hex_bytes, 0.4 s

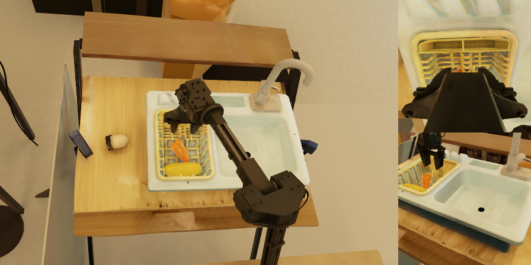R 87 695 386, 1 100 -2, 100 -1 5, 37. Camera 770, 16 87 47, 98 -18 0

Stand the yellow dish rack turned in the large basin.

81880181080580F7CD533
